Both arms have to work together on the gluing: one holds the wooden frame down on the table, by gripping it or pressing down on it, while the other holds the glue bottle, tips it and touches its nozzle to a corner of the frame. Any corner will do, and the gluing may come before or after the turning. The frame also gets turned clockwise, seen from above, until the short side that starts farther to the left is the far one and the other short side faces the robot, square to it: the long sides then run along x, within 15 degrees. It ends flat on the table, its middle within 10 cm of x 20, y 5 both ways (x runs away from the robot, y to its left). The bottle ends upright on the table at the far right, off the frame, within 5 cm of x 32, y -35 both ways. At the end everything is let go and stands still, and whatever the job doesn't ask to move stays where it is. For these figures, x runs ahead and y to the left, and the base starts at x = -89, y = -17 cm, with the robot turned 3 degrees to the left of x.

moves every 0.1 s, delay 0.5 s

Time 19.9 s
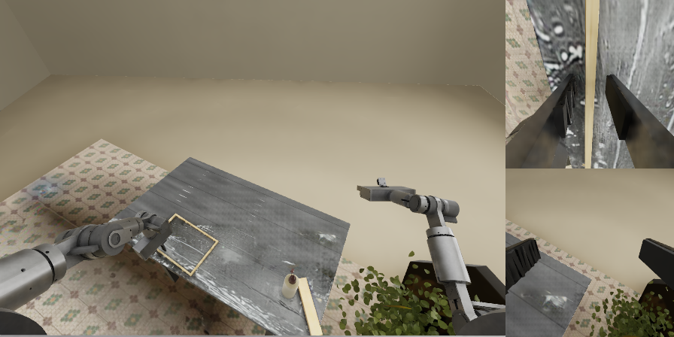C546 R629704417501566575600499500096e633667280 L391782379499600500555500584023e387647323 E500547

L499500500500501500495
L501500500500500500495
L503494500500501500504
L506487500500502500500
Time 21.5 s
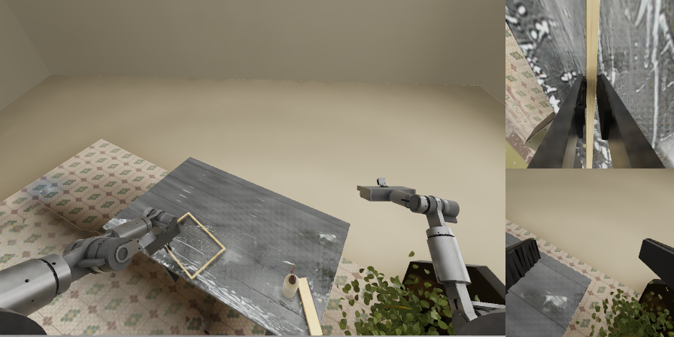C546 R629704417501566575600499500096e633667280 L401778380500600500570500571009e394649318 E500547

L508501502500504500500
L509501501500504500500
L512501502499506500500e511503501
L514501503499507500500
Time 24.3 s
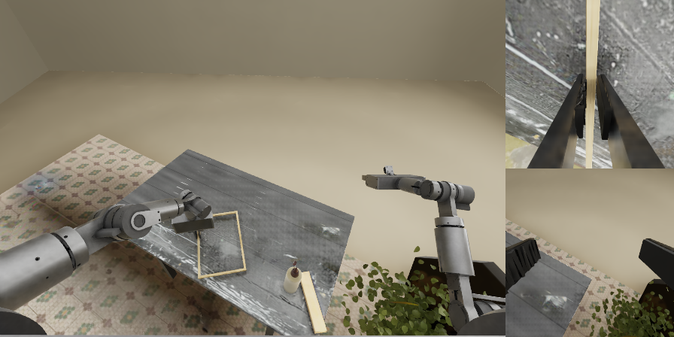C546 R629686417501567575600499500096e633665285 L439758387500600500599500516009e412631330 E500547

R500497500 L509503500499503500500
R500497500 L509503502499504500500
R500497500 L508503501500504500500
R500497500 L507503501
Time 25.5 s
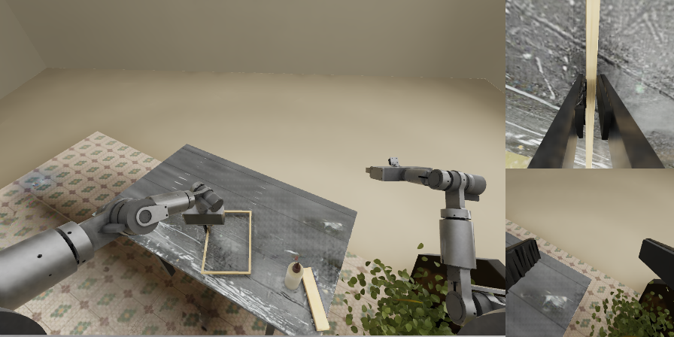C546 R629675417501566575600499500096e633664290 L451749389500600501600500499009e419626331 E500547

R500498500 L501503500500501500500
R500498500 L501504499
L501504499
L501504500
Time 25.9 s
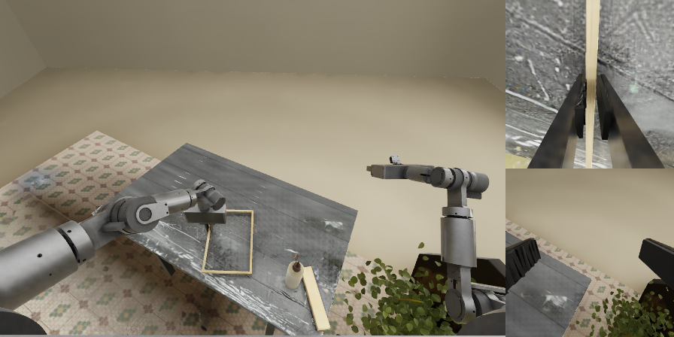C546 R629673417501566575600499500096e633664291 L453747389500600500600500497009e420625331 E500547

L501503500
L500504500
L500504500500501500500
L500502499
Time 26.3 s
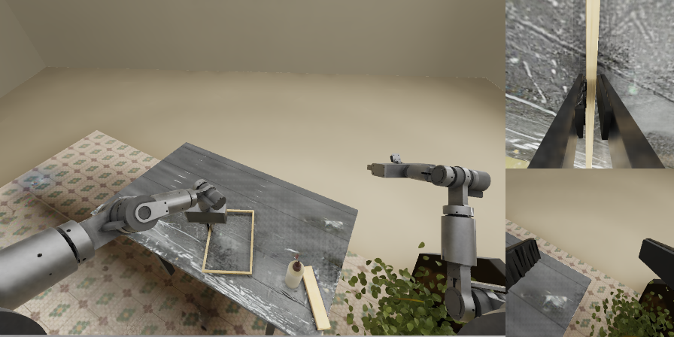C546 R629671417501566575600499500096e633663292 L453746390500600500600500496009e420626331 E500547

L500503499
L500504500
L499504500
L499504500
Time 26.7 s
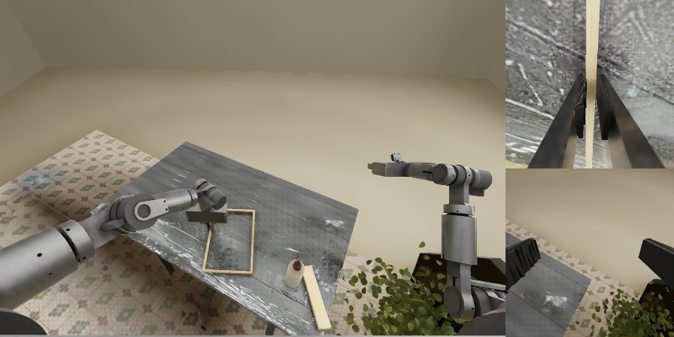C546 R629670417501566575600499500096e632663293 L454746390500600500600500496009e420626331 E500547

L500503499
L500503499
L499502499e495503502
hold
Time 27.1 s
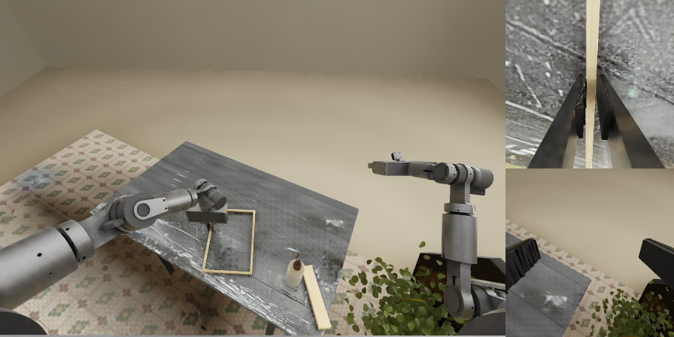C546 R629669417501567575600499500096e632663293 L454746390500600500600500495009e419626331 E500547

hold
hold
hold
hold
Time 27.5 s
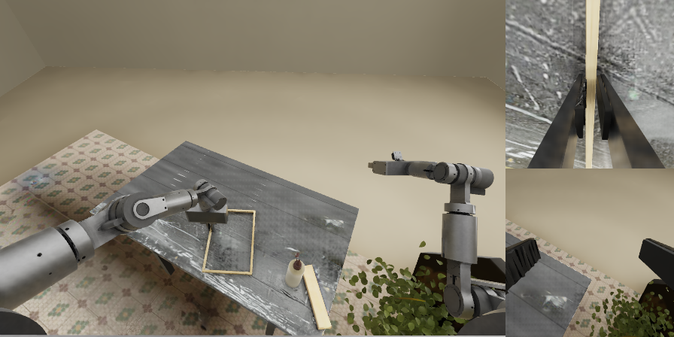C546 R629668417501566575600499500096e632663293 L454746390500600501600500495009e419626331 E500547

hold
hold
hold
R499502500e501501499
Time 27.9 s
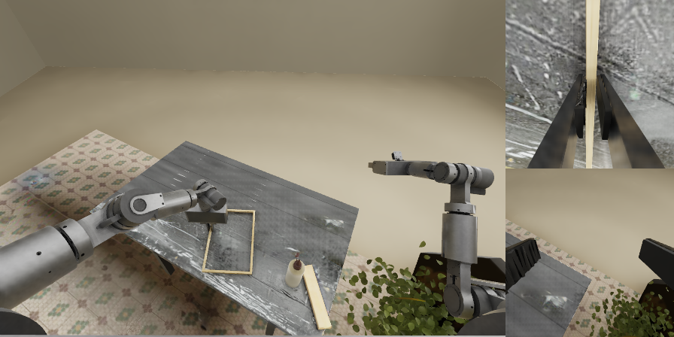C546 R629668417501566575600499500096e632663293 L454746390500600500600500495009e418627331 E500547

R497505500501499499500e502502495
R494510500502498497500e503504490
R490516500503497496500e505506485
R486521499504496496500e508507480
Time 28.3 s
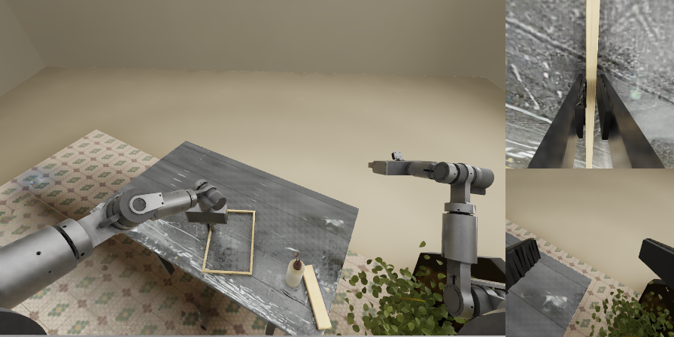C546 R629668417501566575600499500096e633663293 L454746389500600500600500495009e418627331 E500547

R482526496505495495500e510508475
R477530492506494495500e511508472
R472534488506493495500e512507469
R468537482506491496500e514506467
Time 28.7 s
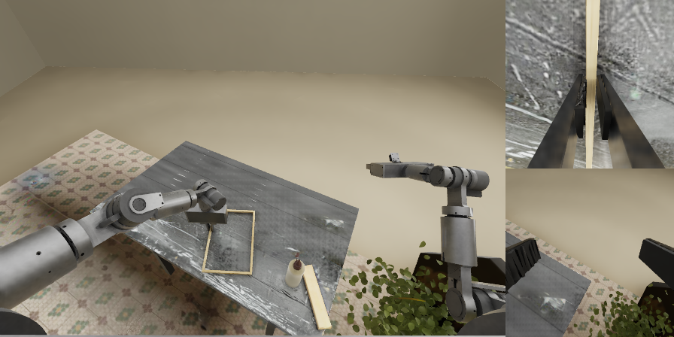C546 R627671417501564576600496502096e634664290 L454746389500600500600500495009e418627331 E500547

R464539475506489497500e515505464
R461542468506489497500e516503463
R458543460506488499500e517501462
R456543451505487500500e518499461
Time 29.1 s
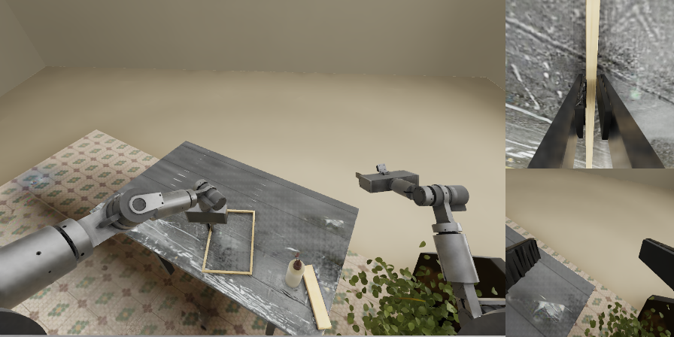C546 R618681416499557582599489509096e638667280 L454746389500600500600500495009e418627331 E500547

R457542443504486501500e518497462
R457540436504486503500e518495462
R459537431503486505500e518493464
R462532427502486505500e517492466
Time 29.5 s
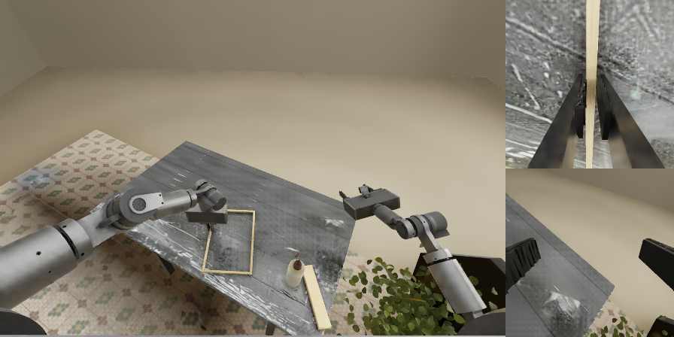C546 R602697405488548587596483523096e644668265 L454746389500600500600500495009e418627331 E500547

R467527425501488506500e517490468
R471522425500489507500e516490471
R476517428500489506500e515489474
R480513434499491506500e513490478
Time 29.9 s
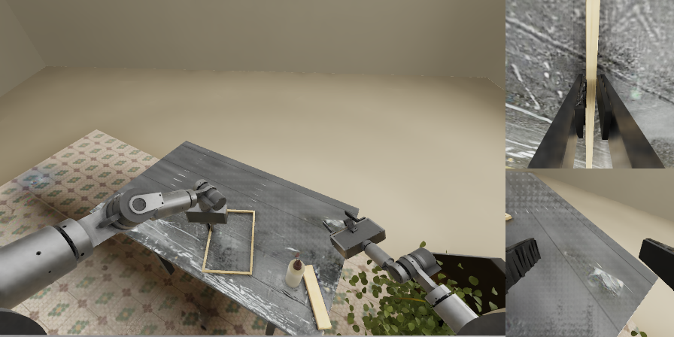C546 R583713380468540586590484541096e652666249 L454746389500600500600500495009e418627331 E500547

R484509442499492506500e511491481
R489506453499494505500e509492485
R493504466499496504500e506494489
R496502480500497502500e504497494
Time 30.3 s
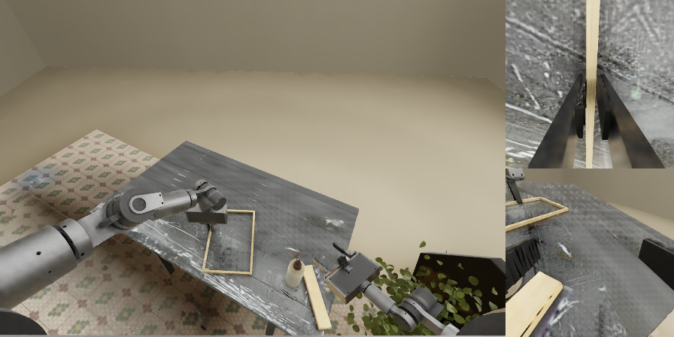C546 R569722349449534579582492557096e658662236 L454746389500600500600500495009e418627331 E500547

R499501493e502499498
hold
hold
hold
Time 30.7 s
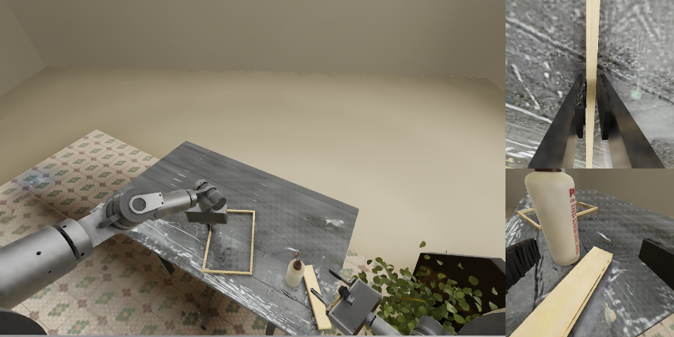C546 R562725326438530573576499565096e663659228 L454746389500600500600500495009e418627331 E500547

hold
R495501502501498502500
R489501505503495503500
R488502506503495503500
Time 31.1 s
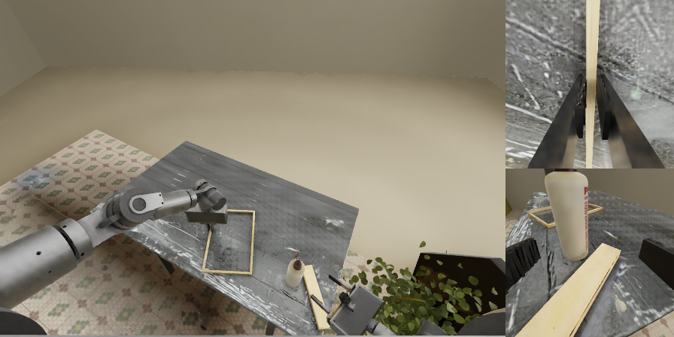C546 R562725323436529572575500566096e664658228 L454746389500600500600500495009e418627331 E500547

R489502506503495504500
R488501506504494504500
R487501507504494503500
R489502506503495503500
R489502506503496503500
R488502507503496502500
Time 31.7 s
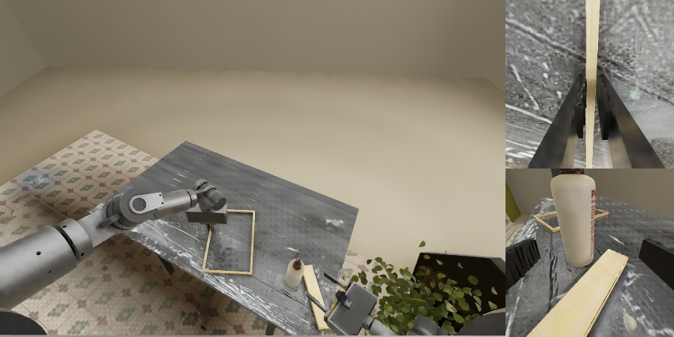C546 R558726325431523568571501571096e663660234 L454746389500600500600500495009e418627331 E500547

R487501507502496502500
R489501506502497502500
R489501507
R488502508
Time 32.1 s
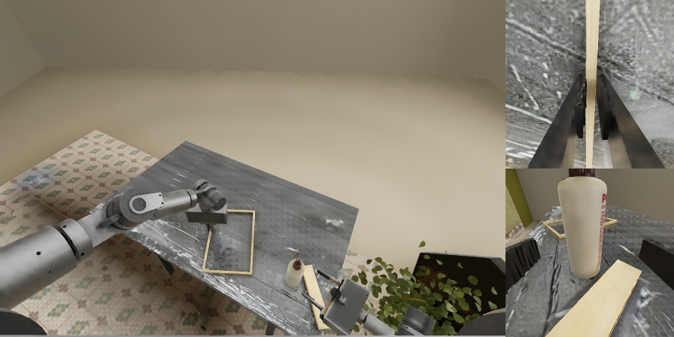C546 R553726327425516564565501576096e662663242 L454746389500600500600500495009e418627331 E500547

R488502508500499501500
R489501508
R489501508
R489501508
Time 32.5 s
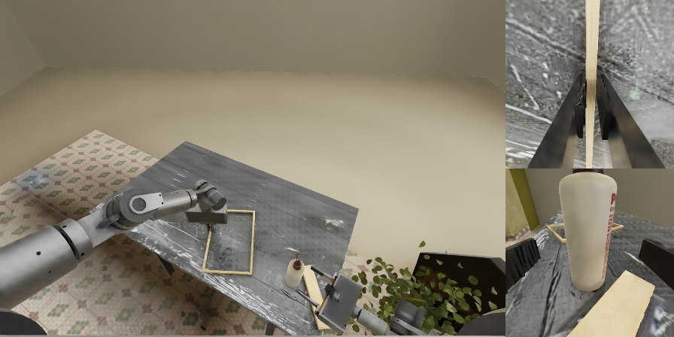C546 R548727330421512560561500579096e659665248 L454746389500600500600500495009e418627331 E500547

R489501508
R493501505
R495501503
R494501504
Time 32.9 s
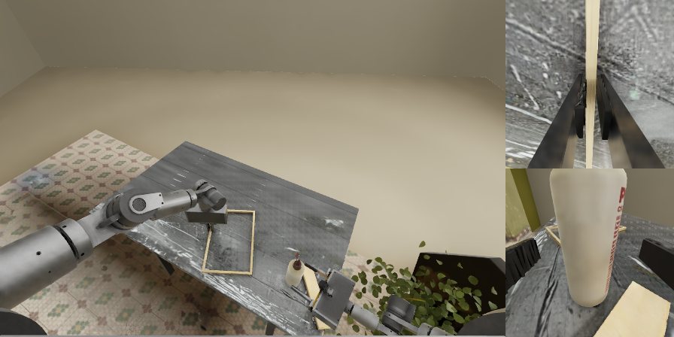C546 R543727333421511560560500580096e655667252 L454746389500600500600500495009e418627331 E500547

R496501503500500500460
R499501500500500500460
R499501499500500500460
R499500500500500500460
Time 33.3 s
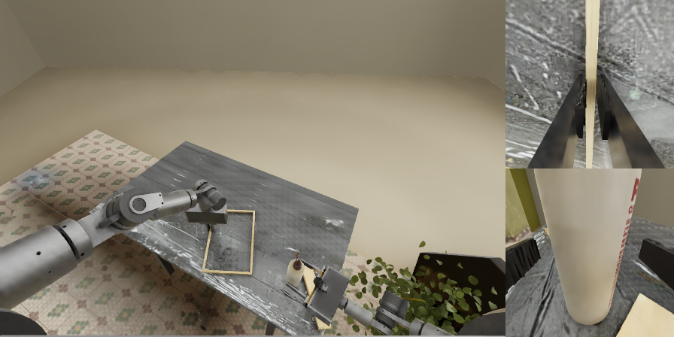C546 R540728336421511560560500580096e652668254 L454746389500600500600500495009e418627331 E500547

R500500500500500500460
R500500500500500500460
R500500500500500500460
R500496500
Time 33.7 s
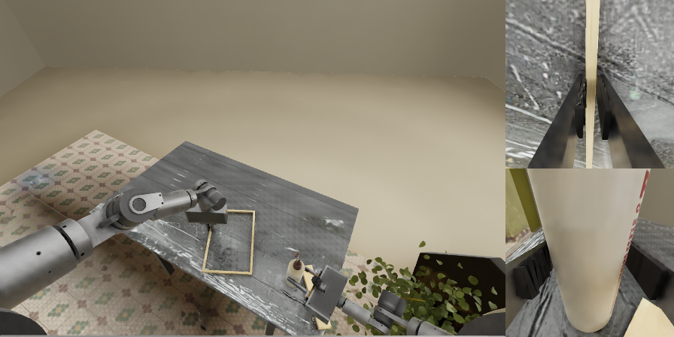C546 R538728337421511560560500580054e651668255 L454746389500600500600500495009e418627331 E500547

R500492500
R500484500
R500476500
R501473500
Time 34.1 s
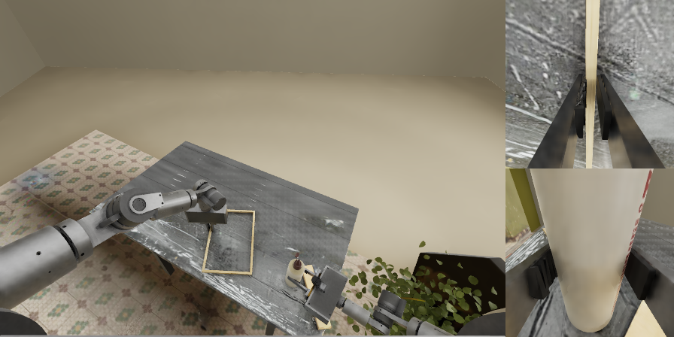C546 R538728337421511560560500580049e651668255 L454746389500600500600500495009e418627331 E500547

R501472500
R501475500
R501478500
R500488500
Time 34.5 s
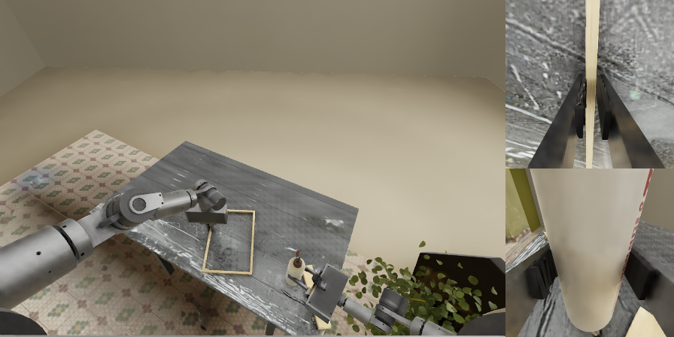C546 R538722337421511560560500580049e654667254 L454746389500600500600500495009e418627331 E500547

R500497500
hold
hold
R500500500501500500490e500501501
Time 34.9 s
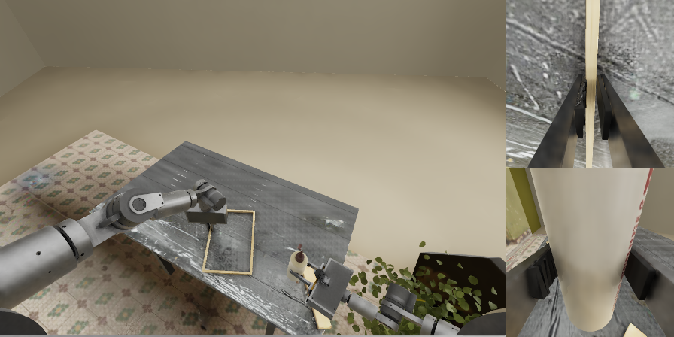C546 R538711337421511560560500580049e660665253 L454746389500600500600500495009e418627331 E500547

R498501502504499498490e498502501
R495502504508498494490e495503502
R493501506512498492490e492504504
R491501508515498490490e490505505
R489502510518498488490e487505506
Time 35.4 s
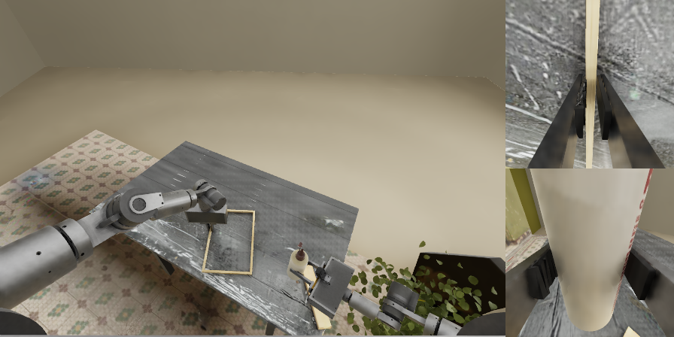C546 R538709337421511560560500580049e661664253 L454746389500600500600500495009e418627331 E500547

R487502511521497487490e485506507
R485502512523496485490e483506508
R484503513525496483490e482506509
R483503513527496482490e481506510
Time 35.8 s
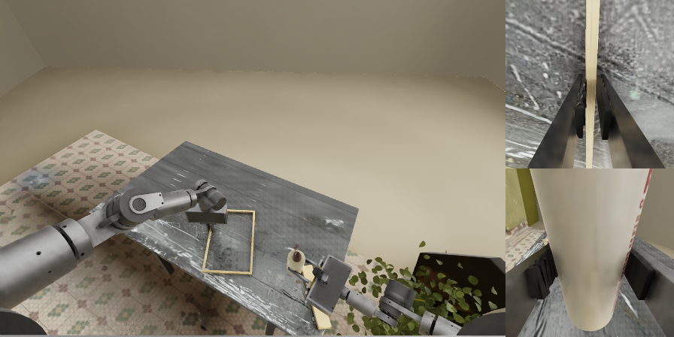C546 R536710339420511559557483580048e658665254 L454746389500600500600500495009e418627331 E500547

R482503513528495481490e480505510
R481503513529495481490e479505511
R480502514530495481490e478505511
R479503513530495480490e477504511
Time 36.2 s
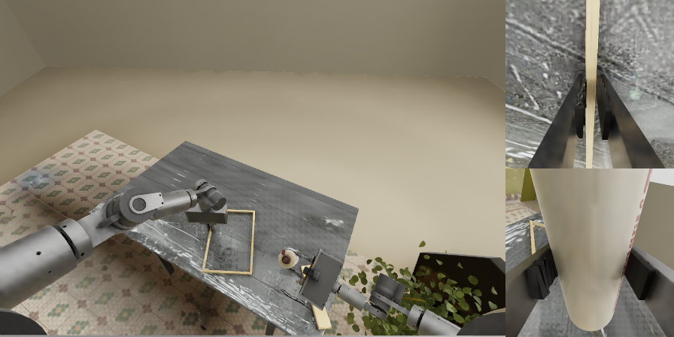C546 R531711344419509558545446571049e652668257 L454746389500600500600500495009e418627331 E500547

R478503512530495480490e478503512
R478503512529494481490e478503512
R479503511529494481490e478502511
R480502510528495482490e479501511
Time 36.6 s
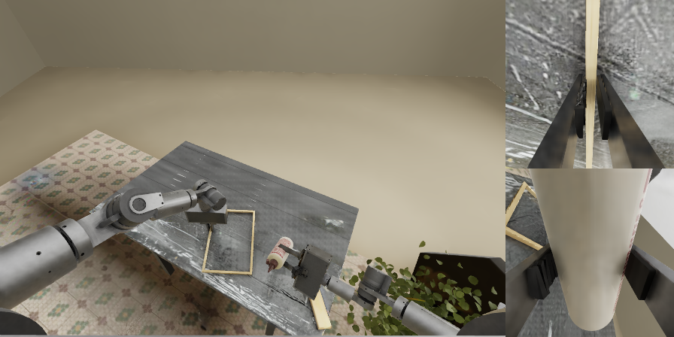C546 R523713349417509556518411541049e643670262 L454746389500600500600500495009e418627331 E500547

R480502509527494483490e480501510
R481502509525494484490e481500510
R483502508523495485490e483500509
R484502506521495486490e484499508
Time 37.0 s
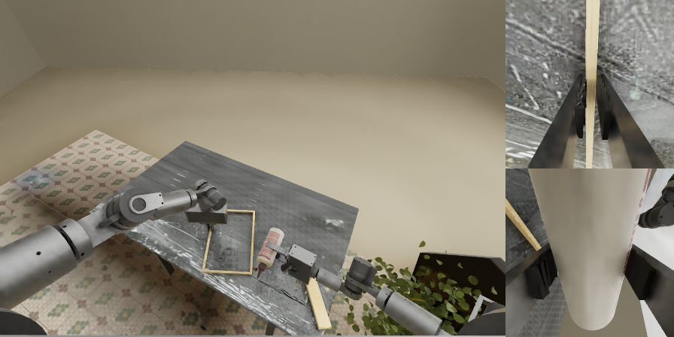C546 R514715354416510553487401497049e634671267 L454746389500600500600500495009e418627331 E500547

R486501505519495489490e486499507
R488501504516496491490e488499506
R490501503512497492490e491499505
R493500502509498494490e493500503
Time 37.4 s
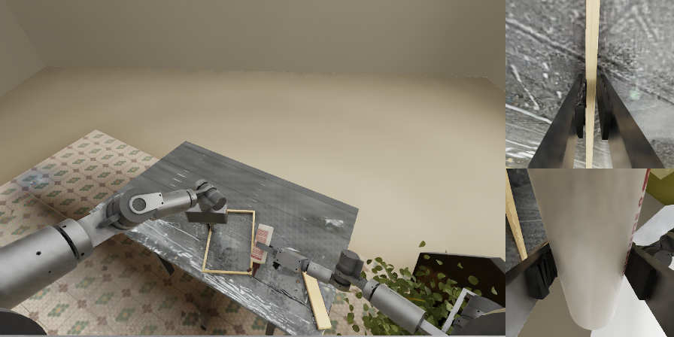C546 R507716358414512550464417458049e626671271 L454746389500600500600500495009e418627331 E500547

R496500501505498497490e496500502
R498500500e498500502
hold
hold
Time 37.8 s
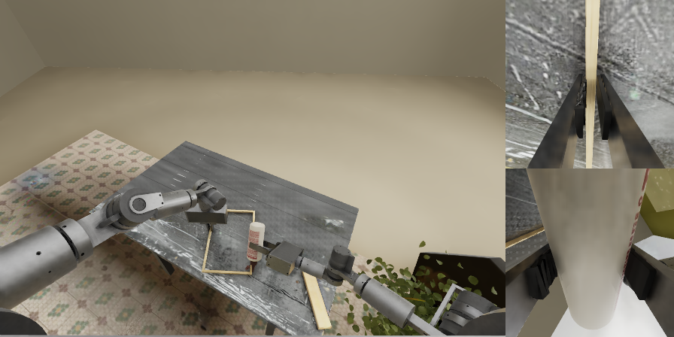C546 R502717360413514547455438436049e620670274 L454746389500600500600500495009e418627331 E500547

hold
hold
L500501500
L500501500
